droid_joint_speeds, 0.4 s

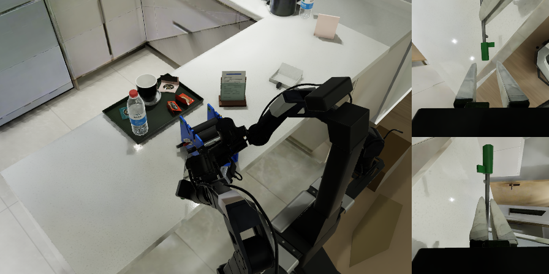R joints 54 141 -83 -37 18 -89, 323 209 154, 26 91 -32, 25 25 93, 6. L joints -23 72 -36 15 9 34, 244 265 201, 59 -10 -80, -67 -62 -41, 31. Camera -235 649 1148, 48 -45 -75, -69 -73 0

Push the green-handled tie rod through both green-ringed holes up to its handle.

[0.00, 0.00, 0.00, 0.00, 0.00, 0.00, 1.00, 0.05, 0.00, -0.02, 0.00, -0.06, -0.13, 0.63]
